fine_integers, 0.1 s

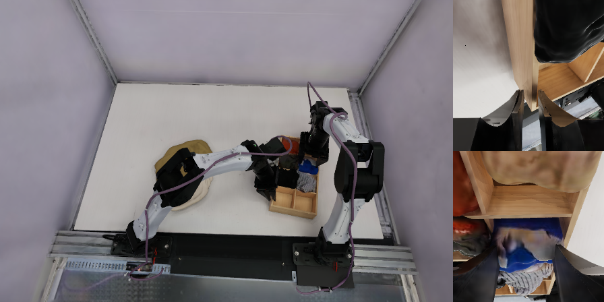R 324 -279 61, 1 0 -100, -17 -99 0, 51. L 191 -139 53, -9 -43 -90, -14 -89 44, 11. Camera -168 7 973, 50 3 -87, 5 -100 0
32438,-27932,6100,-31277,2646,-87,5071,19119,-13889,5321,26784,-2102,-729,1136

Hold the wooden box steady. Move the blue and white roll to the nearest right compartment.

30797,-28047,8965,-31333,2647,852,968,19119,-13889,5322,26784,-2102,-730,530
